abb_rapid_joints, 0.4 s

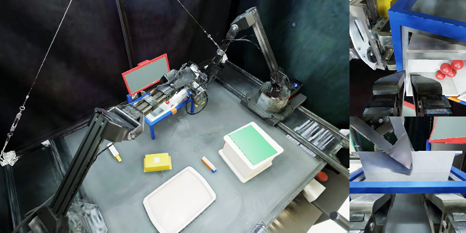R joints -67 38 35 -72 -83 17, 273 -123 67, -9 100 -4, 100 9 -1, 40. L joints 15 51 -46 33 64 83, 272 -129 129, 58 -24 -78, -9 93 -36, 3. Camera -246 265 681, 53 -38 -76, -59 -81 0
T_ROB_R: MoveAbsJ [-66.8,38.4,34.7,-72.2,-83.3,16.6], vmax, fine, tool0;
T_ROB_R: g_MoveTo 40.2;
T_ROB_L: MoveAbsJ [15.4,50.7,-46.5,33.4,63.9,83.5], vmax, fine, tool0;
T_ROB_L: g_MoveTo 3.5;

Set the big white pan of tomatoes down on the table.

T_ROB_R: MoveAbsJ [-66.8,37.0,35.1,-73.5,-79.7,17.8], vmax, fine, tool0;
T_ROB_R: g_MoveTo 40.0;
T_ROB_L: MoveAbsJ [15.3,50.4,-47.8,32.8,65.2,84.3], vmax, fine, tool0;
T_ROB_L: g_MoveTo 0.0;
